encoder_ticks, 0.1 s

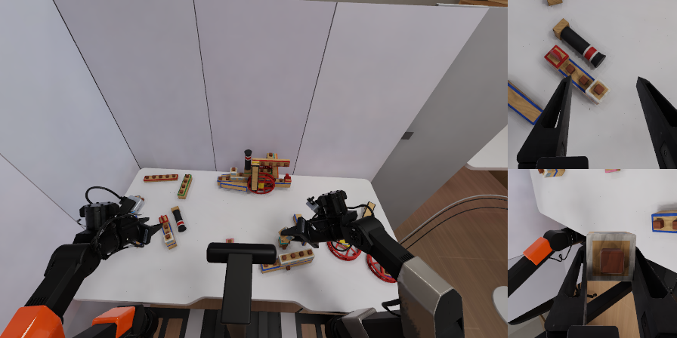R joints 23 80 -68 41 39 42, 206 -127 201, 16 76 -64, -3 -64 -77, 31. L joints 6 62 -54 32 -19 15, 237 296 193, 71 -26 -66, -32 -95 4, 52. Camera -100 -13 808, 70 -1 -72, 3 -100 4
2315,2955,1270,2510,2491,2528,31,2112,2751,1439,2415,1828,2216,52

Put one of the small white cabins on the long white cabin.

2322,2963,1266,2523,2478,2460,0,2266,2799,1407,2470,1761,2340,54
